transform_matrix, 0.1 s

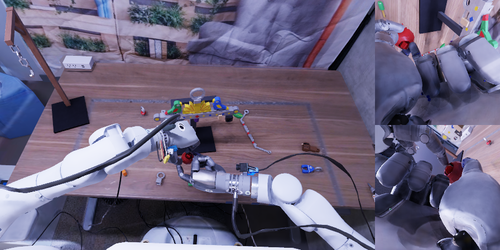R 385 28 213, 87 50 -6, 49 -86 -14, 36, tips -51 -142 240, -49 -189 241, -19 -135 143, 4 -133 146, 21 -137 140. L 376 42 234, 18 19 -97, 85 -52 5, 23, tips -79 149 215, -79 181 216, -35 141 113, -14 141 110, 7 145 107. Camera 30 10 881, 58 4 -81, 6 -100 0
right matrix: 0.119 0.486 0.866 0.385 -0.096 -0.862 0.498 0.028 0.988 -0.142 -0.056 0.213; gripper: 0.036; thumb: -0.051 -0.142 0.240; index: -0.049 -0.189 0.241; middle: -0.019 -0.135 0.143; ring: 0.004 -0.133 0.146; little: 0.021 -0.137 0.140
left matrix: 0.495 0.850 0.180 0.376 0.830 -0.524 0.191 0.042 0.256 0.055 -0.965 0.234; gripper: 0.023; thumb: -0.079 0.149 0.215; index: -0.079 0.181 0.216; middle: -0.035 0.141 0.113; ring: -0.014 0.141 0.110; little: 0.007 0.145 0.107

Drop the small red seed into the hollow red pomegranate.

right matrix: 0.124 0.479 0.869 0.387 -0.085 -0.868 0.490 0.025 0.989 -0.135 -0.067 0.208; gripper: 0.000
left matrix: 0.496 0.851 0.173 0.376 0.830 -0.523 0.195 0.045 0.256 0.046 -0.966 0.228; gripper: 0.026; thumb: -0.079 0.150 0.215; ring: -0.014 0.141 0.109
